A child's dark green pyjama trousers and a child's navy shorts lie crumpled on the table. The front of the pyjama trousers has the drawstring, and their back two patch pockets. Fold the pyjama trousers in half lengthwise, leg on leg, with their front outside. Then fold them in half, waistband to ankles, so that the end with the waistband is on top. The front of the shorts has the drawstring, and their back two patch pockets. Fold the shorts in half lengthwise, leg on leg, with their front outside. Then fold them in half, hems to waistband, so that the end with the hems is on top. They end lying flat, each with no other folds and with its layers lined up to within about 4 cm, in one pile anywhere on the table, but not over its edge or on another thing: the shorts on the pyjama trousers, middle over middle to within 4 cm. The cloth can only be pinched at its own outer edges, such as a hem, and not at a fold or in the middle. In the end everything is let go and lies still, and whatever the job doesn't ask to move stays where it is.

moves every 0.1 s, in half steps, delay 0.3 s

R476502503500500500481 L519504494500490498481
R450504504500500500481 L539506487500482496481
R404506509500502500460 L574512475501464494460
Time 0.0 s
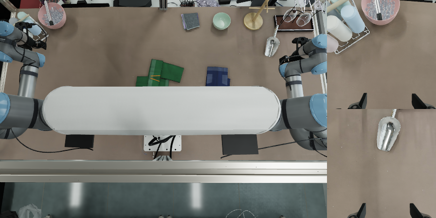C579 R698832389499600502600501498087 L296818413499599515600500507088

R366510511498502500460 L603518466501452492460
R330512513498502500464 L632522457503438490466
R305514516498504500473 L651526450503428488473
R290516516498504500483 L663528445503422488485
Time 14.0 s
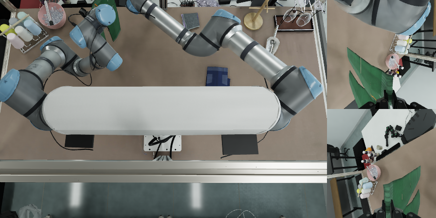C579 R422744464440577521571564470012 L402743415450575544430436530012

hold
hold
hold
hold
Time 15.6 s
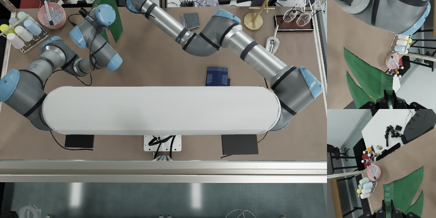C579 R422744464440577521571564470012 L402743415450575544430436530012

R500498496
hold
hold
R502504502
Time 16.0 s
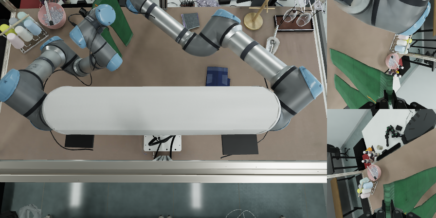C579 R422744464439577521571564470012 L402743415450575544430436530012

R502506504
R502506504
R502506502
hold
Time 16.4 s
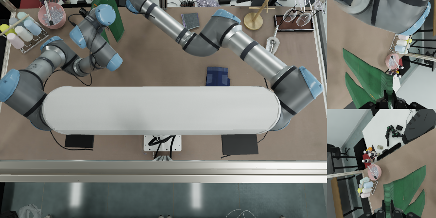C579 R422743463439577521571564470012 L402743415450575544430436530012

hold
hold
hold
hold
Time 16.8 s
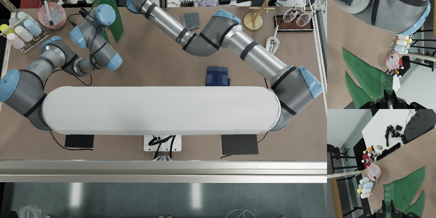C579 R422744464439577521571564470012 L402743415450575544430436530012

hold
hold
R529510487500498498490 L531514486498498498490
R558526475500496496490 L561528473498496496490
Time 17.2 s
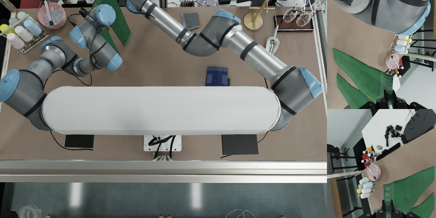C579 R422744464439577521571564470012 L402743415450575544430436530012

R585550466499494494490 L590550463495494494490
R600568462497492494490 L608566455497492492490
R609584463497492494490 L616584455497492492490
R609594463497492494490 L616596455497492492490
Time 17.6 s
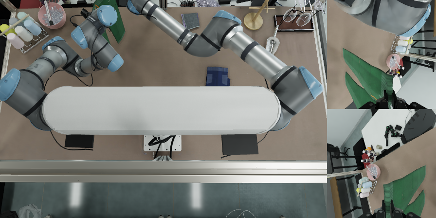C579 R424745462440577520571563470012 L405745413450575543429436530012

R613596463497492492490 L620596454497492492490
R614594463497492492490 L624594454497492492490
R622590460497492492490 L637588452497492492490
R630586457497492490490 L647584449497490490490
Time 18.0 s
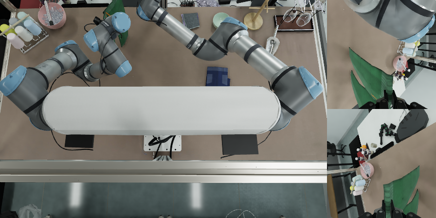C579 R436755458441579517574562472012 L418754408451577540426439528012

R638580456497492490490 L657578448497490490490
R646576455497490490490 L663576447497490490490
R646572459497490490490 L663572449499490490490
R645570461497490490490 L660572451499490490490
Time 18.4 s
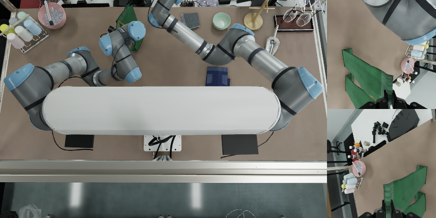C579 R450766452443581514577559474012 L433765402452580537423442526012

R643582463499490490490 L658582454499490490490
R641594466499492490490 L656594456499490490490
R643610467499492490490 L658612458497490490490
R645624467499492490490 L662624457497490490490
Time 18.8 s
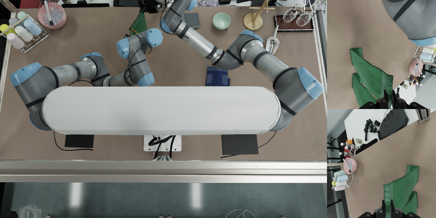C579 R467775447446583510580555477012 L453775397454582535420445523012

R651628469497490490490 L668630459497490490490
R655630468497490490490 L674630458499488490490
R655636468497488490490 L675636460499488490490
R656642470499490490490 L675644462499488490490
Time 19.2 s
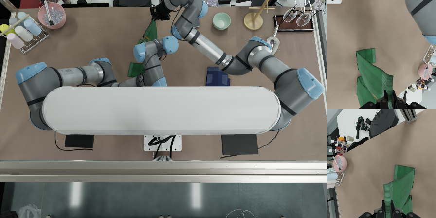C579 R484788443449585508583552480012 L471787392456584532417448521012

R654648474499490490490 L673650464499490490490
R654652474499490490490 L671654466499490490490
R650658475499490490490 L670658468499490488490
R646660475499490490490 L668658471499490488490
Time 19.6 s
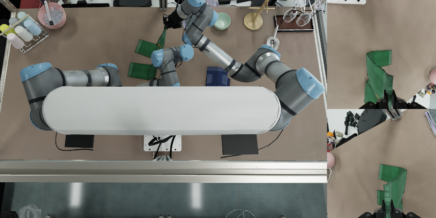C579 R502804439452588505586548483012 L492804387457586529414452517012

R642664478499490490490 L662664473499490490490
R637670482499490490490 L656668476499490490490
R631674485499490490490 L647670479499490490490
R625674486499492492490 L639670480499490492490
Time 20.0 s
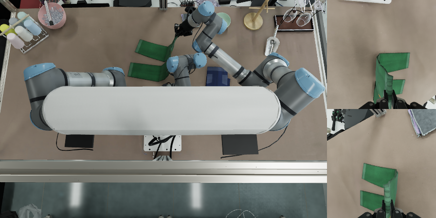C579 R520823436455589502589544487012 L512823383460588527411455513012

R617664489499492492490 L629660483499492492490
R610654489499494492490 L621650484499492492490
R596640491499494494490 L605634488499494494490
R584630494499494494490 L593624489499494494490
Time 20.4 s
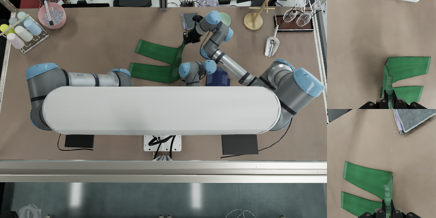C579 R536843434459591500591541490012 L530844381462589525409459510012

R560594495 L566588492500496496490
R540564497 L542558495
R524536499 L524530497
R512520501 L512512499
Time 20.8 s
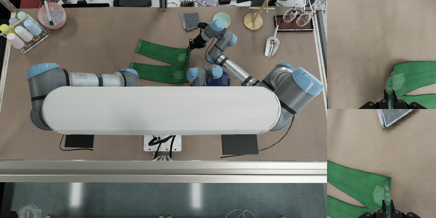C579 R549862433461592499592538493012 L545863379464590524408461507012

R506510501 L508504499
R504506502 L506500499
R502504502 L504498500
L504496500
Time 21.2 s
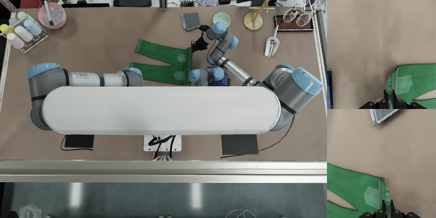C579 R551866432462592499592538494012 L547867379464590523408462507012

L502498500
hold
hold
hold
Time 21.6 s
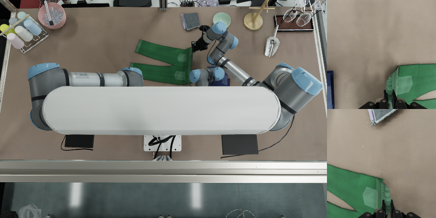C579 R552867432462593498592538494012 L548867379464590523408462507012

hold
hold
hold
hold
hold
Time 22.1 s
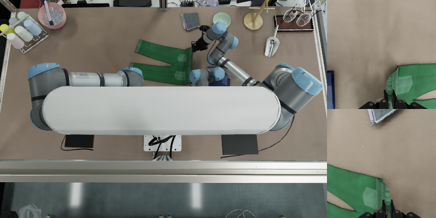C579 R552867433462593498592538494012 L548866379464591523408462507012

hold
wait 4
R502500500500500500522 L498500500500500500522
R502500500500500500522 L498500500500500500522
R502500500500500500522 L500500500500500500522
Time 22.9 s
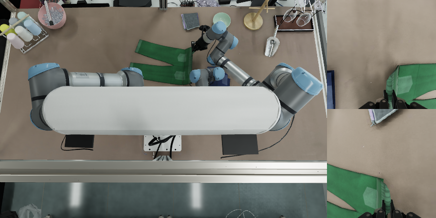C579 R551867433462593499592538494012 L548866379464591523408462507012

R502500500500500500522 L500500500500500500522
R502500500500500500517 L500500500500500500515
hold
hold
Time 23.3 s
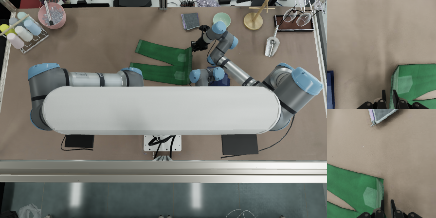C579 R551867433462593499592538494024 L548866379464591523408462507025

hold
hold
hold
hold
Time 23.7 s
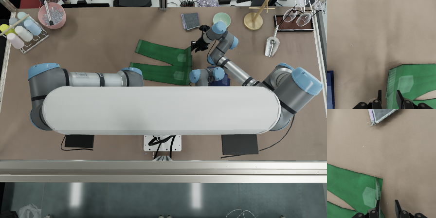C579 R552867432462593498592538494034 L548866379464591523408462507034

hold
hold
R506476501 L506476495
R512452501 L513452492
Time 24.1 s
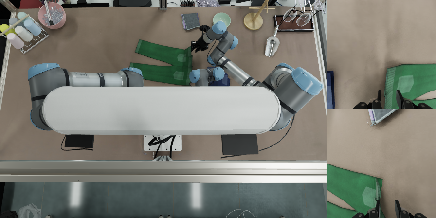C579 R552867432462593498592538494034 L548866379464591523408462507034

R527436505504490498508 L491432513501488494508
R539426508507478493508 L468418536505476487508
R546444513513462488508 L426430573505458477508
R550462514519450486508 L387446606509446473508
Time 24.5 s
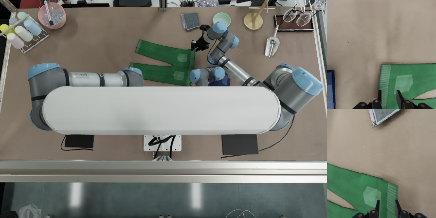C579 R552864433462593499592538494034 L548864379464590523408462507034

R546482517520440484500 L364466626508436469500
R542496517522434481500 L347478640508430467500
R532504518522432481500 L342488647508428467500
R522508520520430480500 L338494651506426467500
